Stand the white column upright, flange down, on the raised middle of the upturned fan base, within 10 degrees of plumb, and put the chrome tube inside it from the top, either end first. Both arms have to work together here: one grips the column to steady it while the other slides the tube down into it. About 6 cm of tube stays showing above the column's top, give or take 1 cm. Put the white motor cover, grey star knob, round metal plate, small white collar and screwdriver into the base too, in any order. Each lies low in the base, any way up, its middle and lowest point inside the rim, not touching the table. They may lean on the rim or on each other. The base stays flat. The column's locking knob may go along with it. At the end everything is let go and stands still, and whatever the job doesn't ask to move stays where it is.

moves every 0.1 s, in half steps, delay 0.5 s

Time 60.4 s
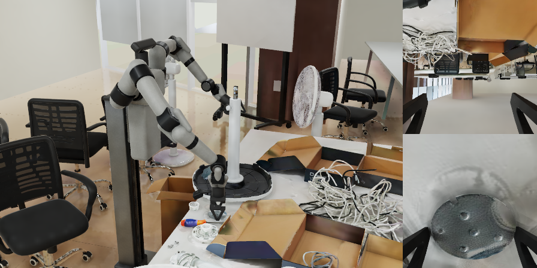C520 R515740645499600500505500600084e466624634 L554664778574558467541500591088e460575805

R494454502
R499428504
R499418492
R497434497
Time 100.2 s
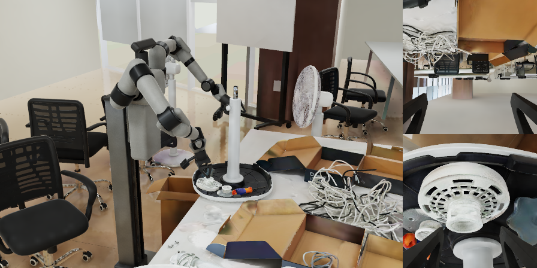C520 R503717707525596507476499597059e464620633 L554664778574558467541500591089e460575805

R494492496
R497498503
R497498503
R497498503
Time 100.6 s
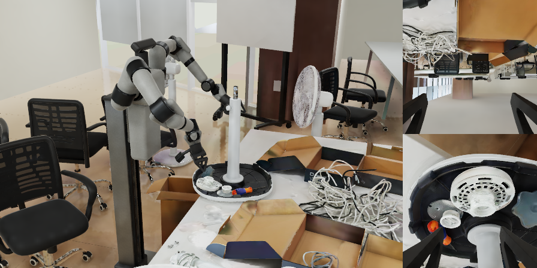C520 R497709697526597506476501597059e459611626 L554664778574558467541500591089e460575805

R497498503
R497496503
R497498503
R499498503
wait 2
R497496491e494492496
R493486462498498501500e477470483
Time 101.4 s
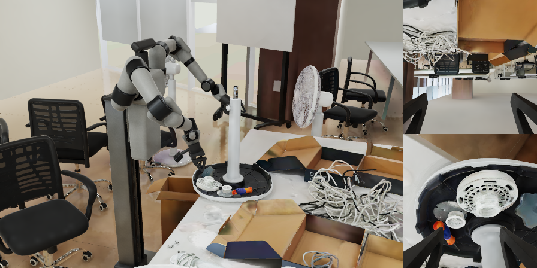C520 R497708697526597506476501597059e457609624 L554664778574558467541500591089e460575805

R487470424e455442470
R481454388494498500500e428418460
R470438377494498500500e408406463
R465426385e394404472
R461422399497502499500e388410485
R464426419499504498500e394426496
